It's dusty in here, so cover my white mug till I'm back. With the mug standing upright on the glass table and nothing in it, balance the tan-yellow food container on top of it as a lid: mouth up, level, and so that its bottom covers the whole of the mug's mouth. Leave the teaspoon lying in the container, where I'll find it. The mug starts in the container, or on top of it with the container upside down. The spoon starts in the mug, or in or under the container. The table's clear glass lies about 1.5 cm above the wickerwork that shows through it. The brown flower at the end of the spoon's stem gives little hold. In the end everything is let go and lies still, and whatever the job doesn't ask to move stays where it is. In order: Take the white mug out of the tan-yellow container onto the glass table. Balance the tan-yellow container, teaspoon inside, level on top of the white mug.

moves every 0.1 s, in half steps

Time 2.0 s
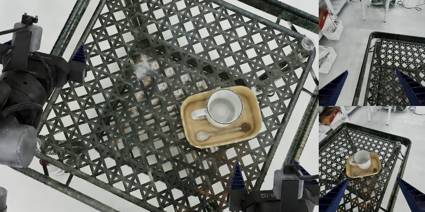C580 R546732269492560580600504507104e555667152 L446731329521557580597498476103e424698210

R499504506498496498500
R495506511494490497500
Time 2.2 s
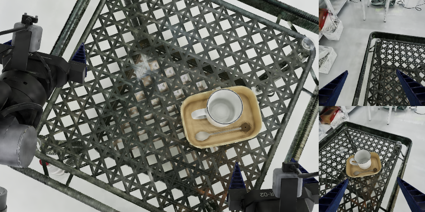C580 R545733270492560579600504508104e556668152 L446731329521557580597498476103e424698210

R492512523489482493500
R491514533487474491500
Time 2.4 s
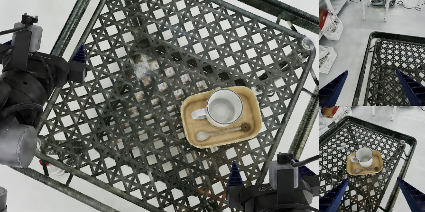C580 R544735272486565575599502516104e563672158 L446731329521557580597498476103e424698210

R490516539485470489500
R492520539485470487500
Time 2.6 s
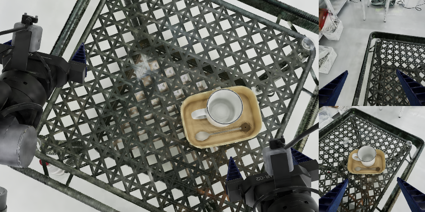C580 R543737276481570569596500527104e571676166 L446731329521557580597498476103e424698210

R490518541485470489500
R488518539485472489500
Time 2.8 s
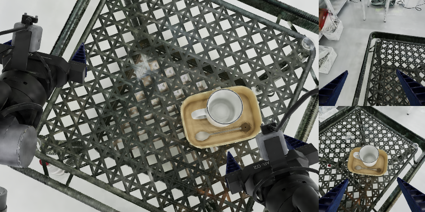C580 R542738278477574564594499535104e577679174 L446731329521557580597498476103e424698210

R488518539485472489500
R487520535483470492500
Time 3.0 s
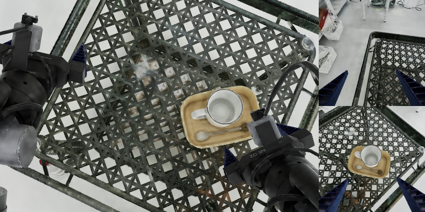C580 R540741283473579555588498547104e582682187 L446731329521557580597498476103e424698210

R492520537485472489500
R493518533487476489500
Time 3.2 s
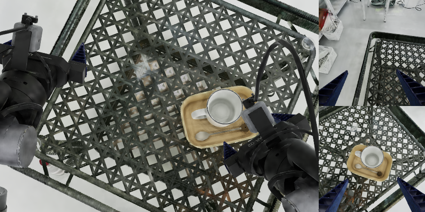C580 R539743287471583547583498555104e585682196 L446731329521557580597498476103e424698210

R492514523489482493500
R496512520491484495500
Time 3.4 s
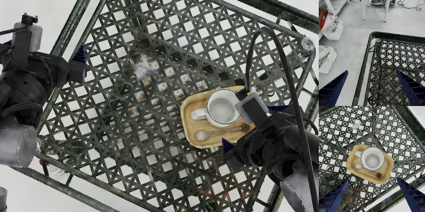C580 R538744289469585542579498561104e586683203 L446731329521557580597498476103e424698210

R497512514491486495500
R499510514493488495500
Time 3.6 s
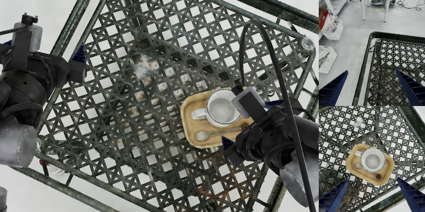C580 R537745291469587539576499565104e587683208 L446731329521557580597498476103e424698210

R497508510494490497500
R499508510494492497500
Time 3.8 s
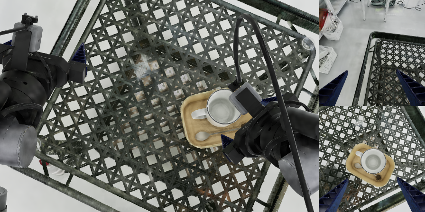C580 R537746292468588536574499567104e587682211 L446731329521557580597498476103e424698210

R501506506496496496500
R498506504496496498500
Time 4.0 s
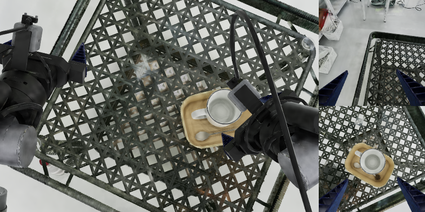C580 R537746292469589535573499568104e587682213 L446731329521557580597498476103e424698210

R497506506496492498500
R497506508496492496500
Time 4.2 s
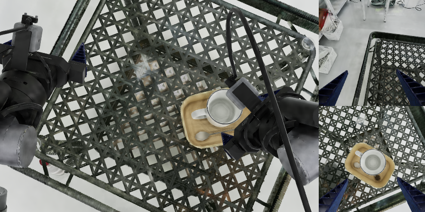C580 R537746293468589532571500570104e587682215 L446731329521557580597498476103e424698210

R498504504
hold
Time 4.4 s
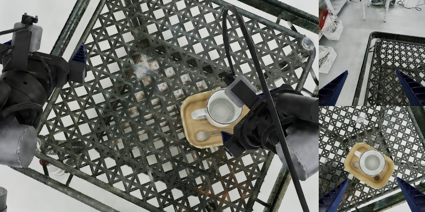C580 R537747294469590531570500571104e586682217 L446731329521557580597498476103e424698210

hold
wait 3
R496520504
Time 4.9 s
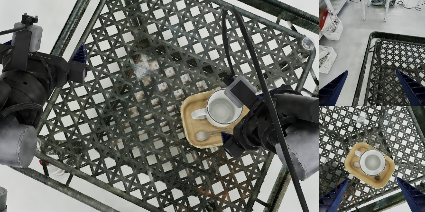C580 R536747294469590531570500571104e586682217 L446731329521557580597498476103e424698210

R491538511
R485554516
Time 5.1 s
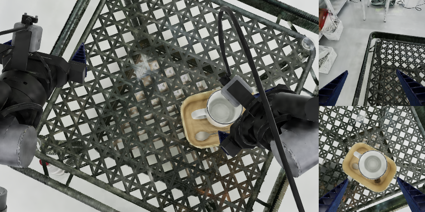C580 R535752295469590531570500571104e584684218 L446731329521557580597498476103e424698210

R482562520
R483556516
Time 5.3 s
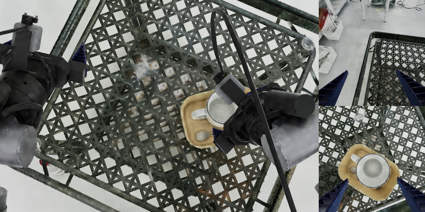C580 R533758297469590531570500571104e581686219 L446731329521557580597498476103e424698210

R487550515
R486548518
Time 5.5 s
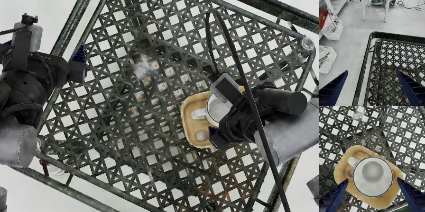C580 R531763299469590531570500571104e578687221 L446731329521557580597498476103e424698210

R489536511
R495524507
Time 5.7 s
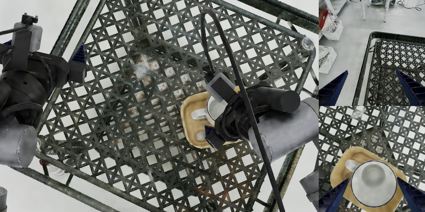C580 R530767300469590531570500571104e576688222 L446731329521557580597498476103e424698210

R501510506500500500460
R500502502500500500460
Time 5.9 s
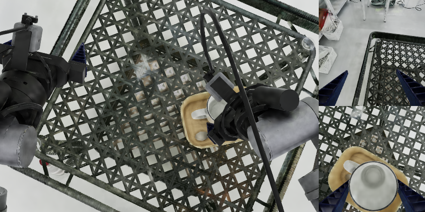C580 R530768300469590530570500571083e576688222 L446731329521557580597498476103e424698210

R500500502502500500472
R500500500500500500485
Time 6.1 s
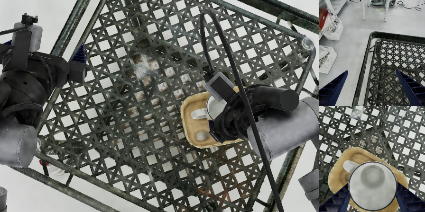C580 R530768300469590531570500571076e576688222 L446731329521557580597498476103e424698210

R500500500500500500485
R500500500500500500485
R500486500
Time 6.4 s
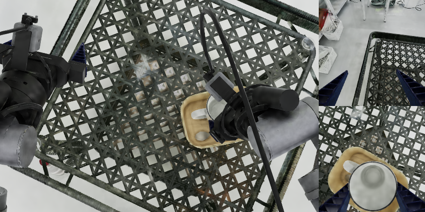C580 R530768300469590530570500571076e576688222 L446731329521557580597498476103e424698210

R500474500
R500442504
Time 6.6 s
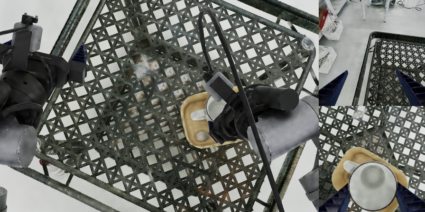C580 R530764299469590529570501572076e577687222 L446731329521557580597498476103e424698210

R503420506
R481426508504494502490
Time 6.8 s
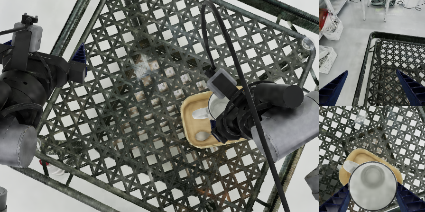C580 R529757299469590529569501572076e578686223 L446731329521557580597498476103e424698210

R460444506504488502490
R442470500502484500490
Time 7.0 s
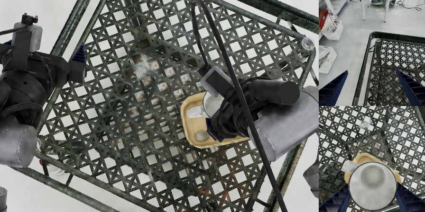C580 R525752299467590528566500575076e578686225 L446731329521557580597498476103e424698210

R427490497502480500490
R427500495502480502490
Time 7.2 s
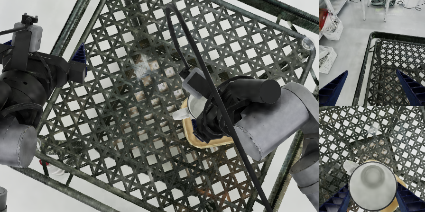C580 R519751299466590527561500579076e575687227 L446731329521557580597498476103e424698210

R431502497500480500490
R429502497500478500490
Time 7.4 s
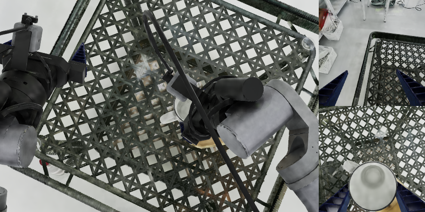C580 R510752298463590523553500585076e571687231 L446731329521557580597498476103e424698210

R432500499502480500490
R441502498500484500490
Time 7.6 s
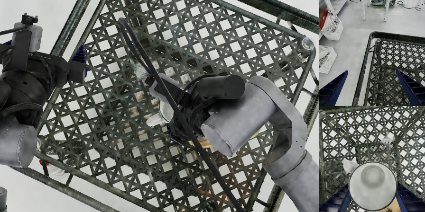C580 R503752297462590521547500588076e568688234 L446731329521557580597498476103e424698210

R447502497500484500490
R458500498500488500490
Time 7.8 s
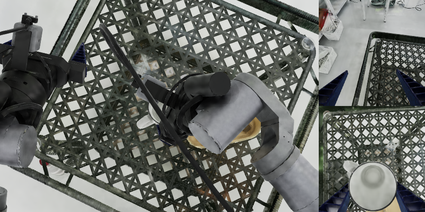C580 R498753297461590518543500590076e565688236 L446731329521557580597498476103e424698210

R466500499500490500490
R472500501502492502490
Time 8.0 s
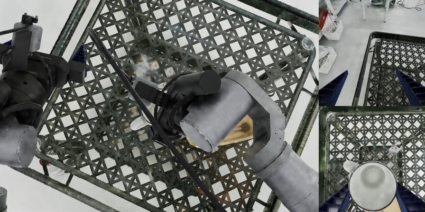C580 R495753297460590517539500592076e563688237 L446731329521557580597498476103e424698210

R478500500502494502490
R484500500500496500490
